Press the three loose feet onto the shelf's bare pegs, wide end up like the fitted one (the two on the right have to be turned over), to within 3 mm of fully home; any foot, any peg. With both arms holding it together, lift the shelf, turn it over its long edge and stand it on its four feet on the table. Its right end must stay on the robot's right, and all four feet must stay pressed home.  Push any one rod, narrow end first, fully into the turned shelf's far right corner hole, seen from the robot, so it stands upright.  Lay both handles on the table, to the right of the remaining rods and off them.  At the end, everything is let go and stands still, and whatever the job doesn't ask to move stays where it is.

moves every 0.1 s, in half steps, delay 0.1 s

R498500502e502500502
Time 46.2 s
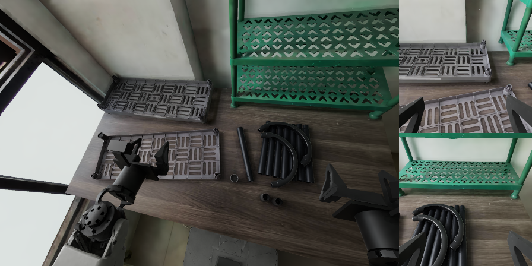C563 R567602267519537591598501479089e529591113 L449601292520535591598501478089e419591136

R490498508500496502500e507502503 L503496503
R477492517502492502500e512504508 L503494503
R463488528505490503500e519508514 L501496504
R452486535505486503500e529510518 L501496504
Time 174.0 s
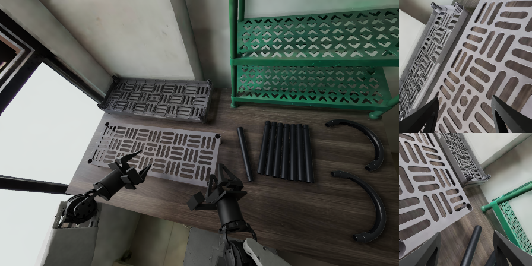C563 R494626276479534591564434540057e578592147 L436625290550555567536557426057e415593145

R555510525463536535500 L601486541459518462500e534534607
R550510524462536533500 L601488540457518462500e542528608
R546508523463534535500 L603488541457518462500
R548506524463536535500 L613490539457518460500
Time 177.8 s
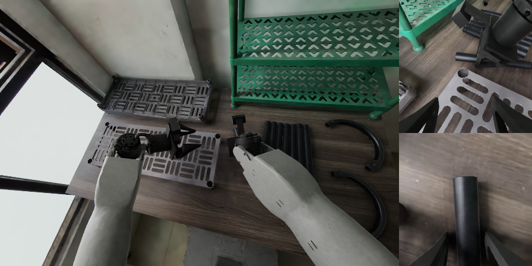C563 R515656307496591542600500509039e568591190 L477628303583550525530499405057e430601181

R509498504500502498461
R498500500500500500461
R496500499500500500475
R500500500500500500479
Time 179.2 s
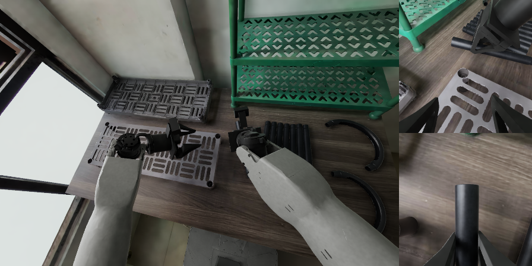C563 R514639312493579561600502509022e574589186 L477628303583550525530499405057e430601181

R484382503557496506490e560484466
R474392504557494506490
R468398503559494508490
R460408496557494510490
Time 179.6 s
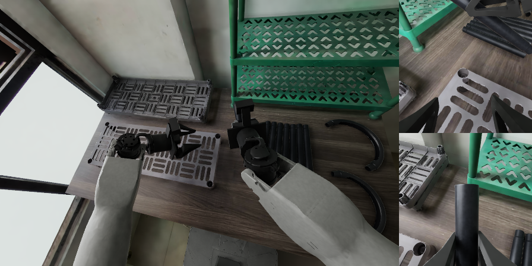C563 R511615314488546588599502512022e583587180 L477628303583550525530499405057e430601181

R456422485555494510490
R459430480555496509490
R464436477555496509490
R464442477555496509490
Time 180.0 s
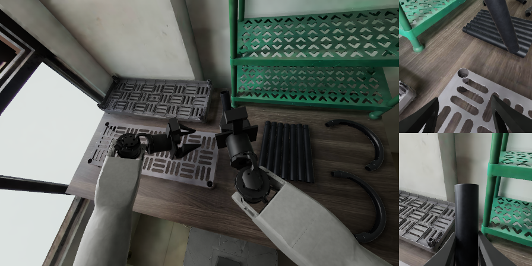C563 R502598311483505598598502517022e583588177 L477628303583550525530499405057e430601181

R466456477553496507490
R464466475551496507490
R463488488539496508490
R465506499528496506490
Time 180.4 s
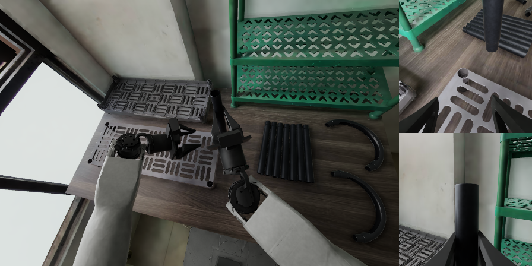C563 R495591307480467592598500521022e577591176 L477628303583550525530499405057e430601181

R471516508521498504490
R475520509517500502490
R488524511509500502490
R497522513
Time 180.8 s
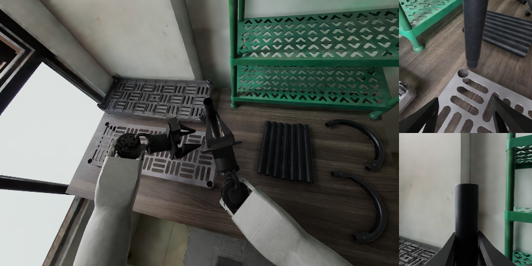C563 R492597308481459589598500521022e571593178 L477628303583550525530499405057e430601181

R503516512
R500510510
R502510508
R499508506
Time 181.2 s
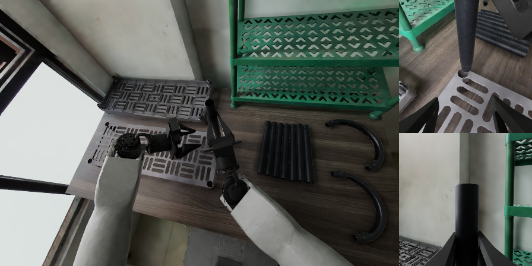C563 R493599310481459589598500521022e569593180 L477628303583550525530499405057e430601181

R497502503e487504497
R497498503e489504496
R496498499
R498500498
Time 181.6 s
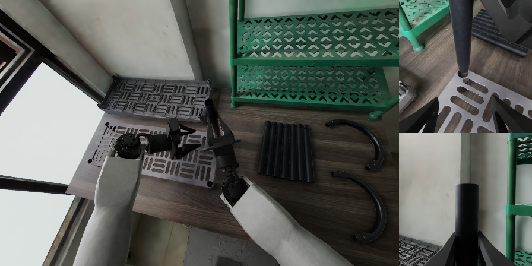C563 R492599310480459589598499522022e568593180 L477628303583550525530499405057e430601181

R498502498
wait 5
R500504498
R500510498
R500512500
R502512502
R502508502
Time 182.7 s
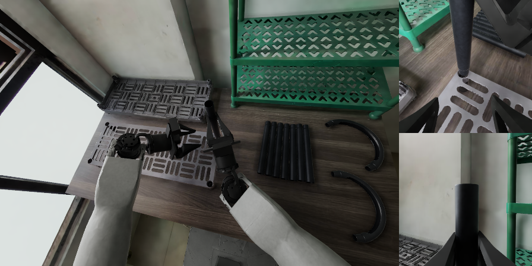C563 R492601310480459589598500522022e568594180 L477628303583550526530499405057e430601181

R502506502
R500504502
hold
hold
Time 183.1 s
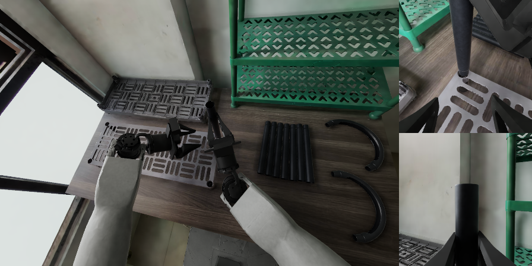C563 R492602310480459589598500522022e567594180 L477628303583550526530499405057e430601181

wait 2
R502500502
R502502502
R500506502
R500506502
R500508502
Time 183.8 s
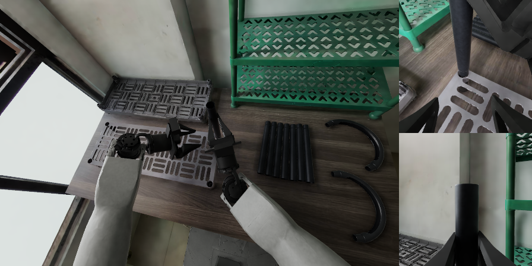C563 R492603311480458589598500522022e567594180 L477628303583550526530499405057e430601181

R500508502
R502510502
R502510500
R500506500e490504494
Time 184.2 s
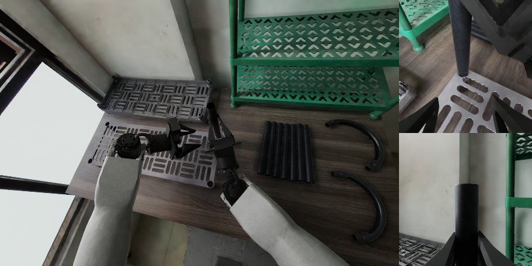C563 R493604311480458589598500522022e566594180 L477628303583550526530499405057e430601181

Re490504494
hold
hold
hold
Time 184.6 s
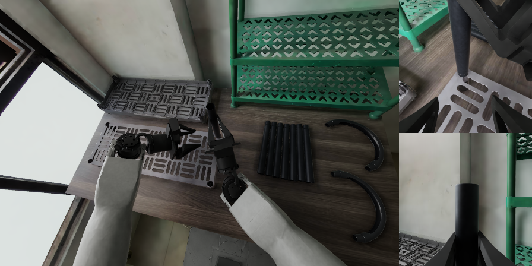C563 R492605311480458589598500522022e565594179 L477628303583550526530499405057e430601181

hold
R502508500
R502514500
R500518500
R498520500
R500516502
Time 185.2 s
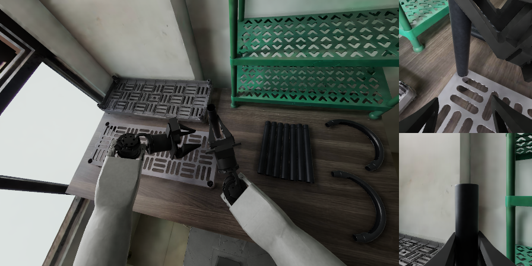C563 R492605311480456588597500522022e565594180 L477628303583550526530499405057e430601181

R502512502
R502512502
R502512502
R502512500
R502510502
R502510502
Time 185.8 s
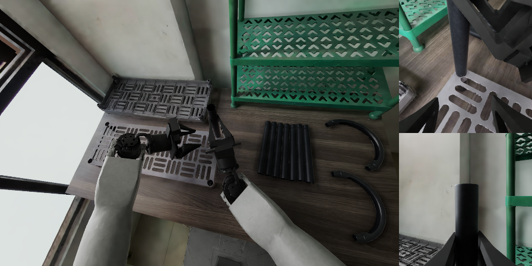C563 R492606311480457588598500522022e564594180 L477628303583550526530499405057e430601181

R502508500
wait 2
R500494500
R500488500
R500480498
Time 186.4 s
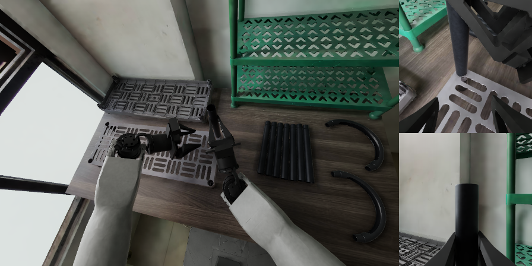C563 R492607311481459589598500521022e564594179 L477628303583550526530499405057e430601181

R499476496
R502480498
R500482500
R498484502
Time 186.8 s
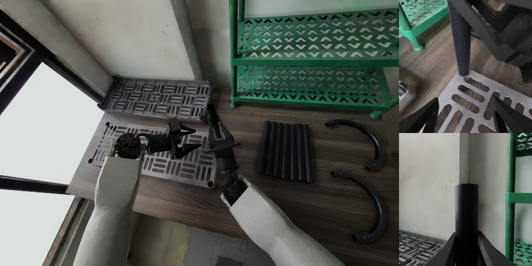C563 R492606311480460590598499521022e565594179 L477628303583550526530499405057e430601181

R498482502
R498482500
R498484500
R498488500
R500492500
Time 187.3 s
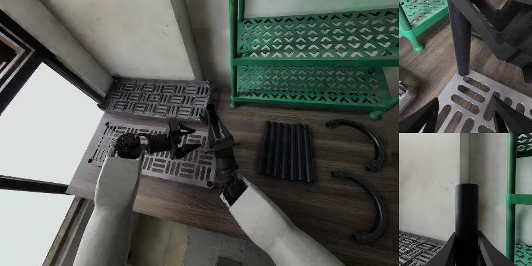C563 R492606311480459589598500521022e565594179 L477628303583550526530499405057e430601181

R500496500
hold
hold
hold
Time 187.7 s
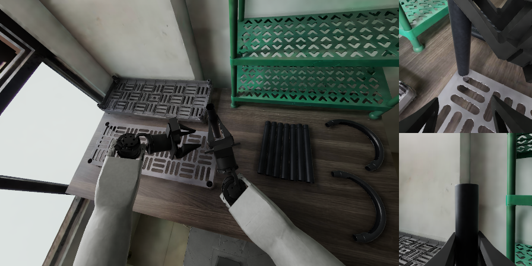C563 R492605311480459589598500522022e565594179 L477628303583550526530499405057e430601181

R500510500500500500529
R500522500500500500529
R500518500500500500525
R500512502500500498507
R502502479 L484488499
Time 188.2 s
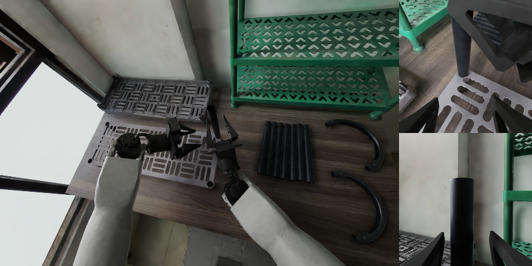C563 R493607311481458589598500521049e565595178 L476628303583550526530499405057e429601181

R506500460 L465476499
R518502443 L451468500
R537516435 L447462501
R554520439 L453468500
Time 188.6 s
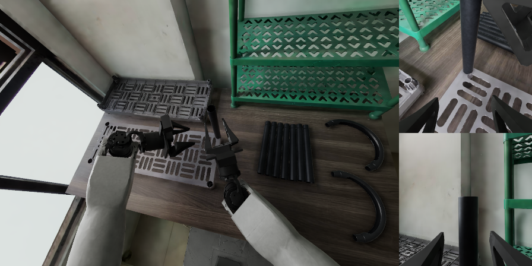C563 R495605302480457588597501522049e569594173 L469622304583550526531499405057e427600181

R560514446e545492441 L461474498
R551508460e535492452 L479486496
R536508468 L493496495
R517508482 L501500496
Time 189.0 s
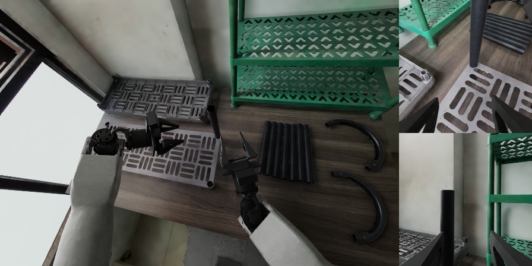C563 R505607294481458589598500521049e576593164 L464619305582550527531500405057e423600182

R507504492 L501500496
hold
hold
hold
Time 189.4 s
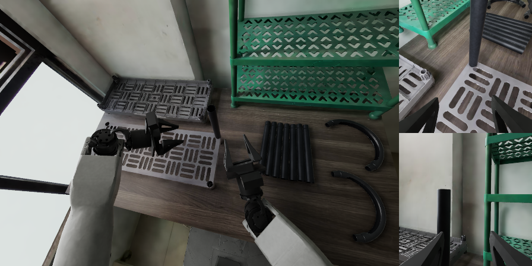C563 R506607293480458589598500522049e578592163 L464619304582550527531499405057e423600182

R498504500
hold
hold
hold
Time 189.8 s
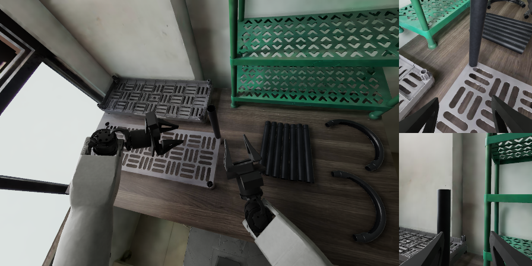C563 R506607293480458589598500522049e578592163 L464619304582550527531499405057e423600182

hold
hold
hold
hold
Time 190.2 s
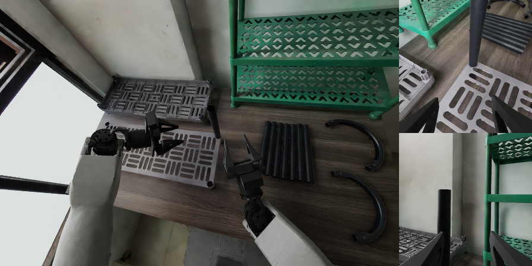C563 R506607293480458589598500522049e578592163 L464619304582550527531499405057e423600182

hold
hold
hold
hold
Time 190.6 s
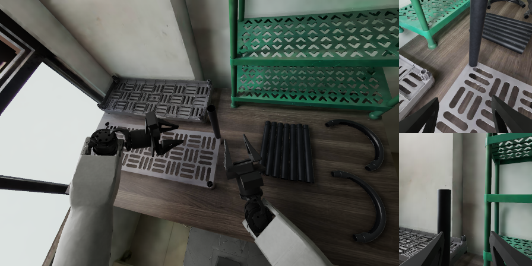C563 R506607293480458589598500522049e578592163 L464619304582550527531499405057e423600182

done
